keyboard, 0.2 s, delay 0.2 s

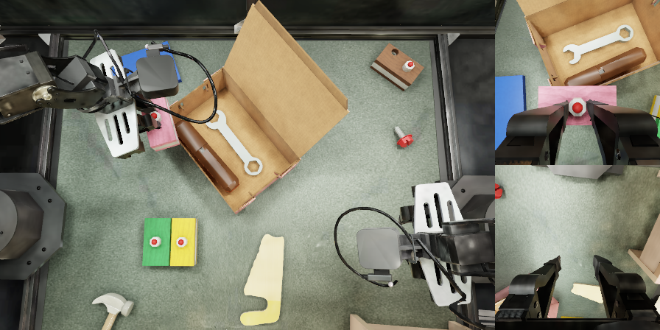R 249 546 -19, -1 100 1, 9 1 -100, 43. L -162 556 182, 35 93 11, 29 1 -96, 18. Camera 712, 0 98 18, 100 0 0

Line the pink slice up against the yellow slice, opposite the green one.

R> x1 L> d5 f1 s19 e1 x18
